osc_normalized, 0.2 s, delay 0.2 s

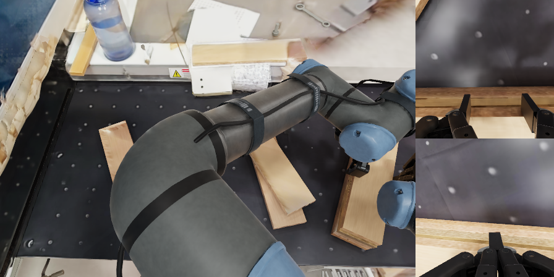R 338 -477 81, 22 -3 -98, -90 39 -21, 0. L 386 -374 77, -2 -5 -100, 91 -40 0, 57. Camera 73 1 752, 49 3 -87, 4 -100 -2

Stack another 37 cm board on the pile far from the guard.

[-0.022, -0.036, 0.024, 0.000, 0.000, 0.000, 1.00, 0.025, 0.045, 0.028, 0.000, 0.000, 0.000, -0.32]
